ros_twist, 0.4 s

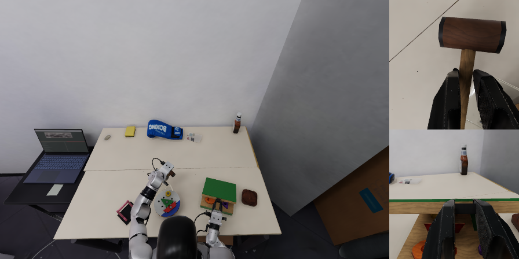R 258 -177 134, 96 -27 10, -27 -96 0, 18. L 418 112 106, 46 -18 -87, -60 -78 -16, 14. Camera -62 -44 1023, 69 -2 -73, -3 -100 0

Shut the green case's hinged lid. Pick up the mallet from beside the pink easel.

right_twist: {linear: {x: -0.028, y: 0.011, z: -0.094}, angular: {x: 0.04, y: 0.10, z: 0.00}}
right_gripper: {position: 0.000}
left_twist: {linear: {x: -0.003, y: -0.134, z: -0.015}, angular: {x: -0.07, y: -0.08, z: 0.05}}
left_gripper: {position: 0.000}
